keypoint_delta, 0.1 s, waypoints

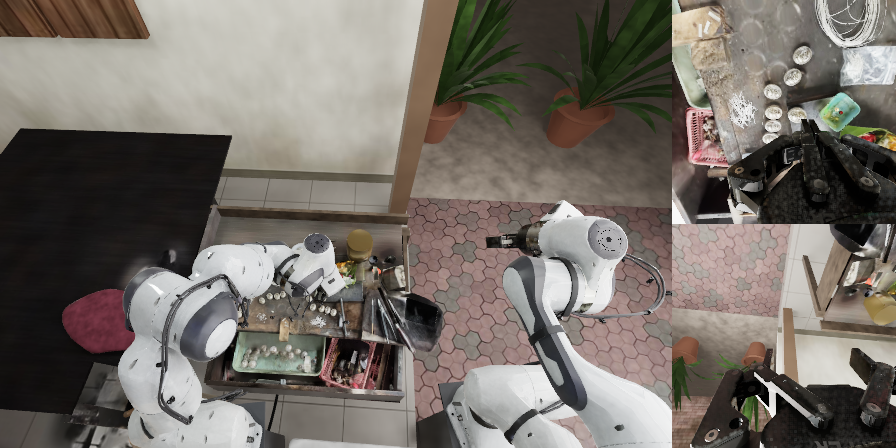R 426 834 474, -5 87 49, -100 -1 -8, 88. L -65 1184 476, 1 100 0, 19 -1 98, 5. Camera 1240, -2 84 54, 100 2 0

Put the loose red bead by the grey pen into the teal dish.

L496500526499500497501500506
